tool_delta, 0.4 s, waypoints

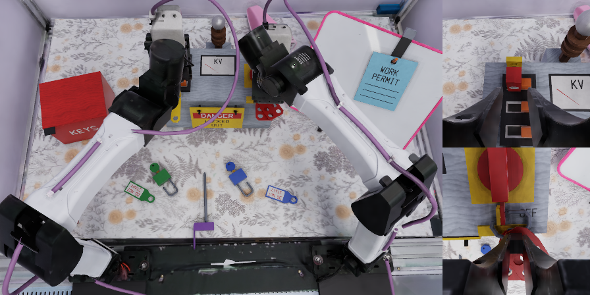R 105 688 356, 3 86 51, 100 -3 -2, 14. L -104 633 429, 1 36 93, 100 0 -1, 25. Camera 893, 0 95 31, 100 0 0

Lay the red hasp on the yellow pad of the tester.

R501488496501501499486 L500500500500500500499
